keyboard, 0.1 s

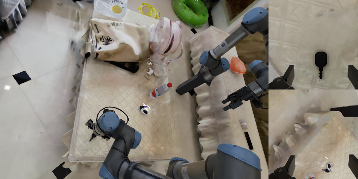R 847 622 288, -28 91 -30, -62 -42 -66, 88. L 141 900 133, 0 100 0, 85 0 -53, 87. Camera 945, 35 84 41, 92 -38 0

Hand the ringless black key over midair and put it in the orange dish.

L> f1 x4
